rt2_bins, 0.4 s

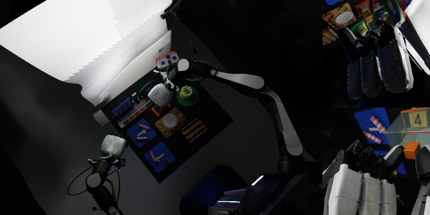R 512 -24 128, -35 1 -94, -5 -100 1, 13, tips 41 91 66, 43 52 70, 23 74 5, 38 72 -9, 49 71 -26. L 438 269 169, -48 -39 -79, 62 -78 1, 42, tips 33 -106 75, 34 -37 78, 17 -76 7, 31 -76 -4, 42 -79 -24. Camera 215 248 1392, 21 -19 -96, -68 -74 0

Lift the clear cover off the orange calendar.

0 99 106 150 148 111 139 255 128 128 128 128 128 128 128 128 128 128 128 128 128 128 128 128 128 128 128 128 128 147 128 128 128 128 128 128 128 128 128 128 128 128 128 128 128
